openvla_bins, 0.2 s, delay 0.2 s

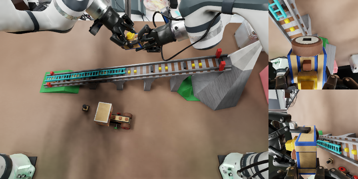R 9 -191 693, -85 19 49, 51 51 69, 32. L -4 -220 720, 70 50 51, 35 -86 37, 64. Camera 847, 3 -45 -89

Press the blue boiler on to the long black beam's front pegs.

129 128 128 129 127 129 167 128 128 127 128 129 128 68
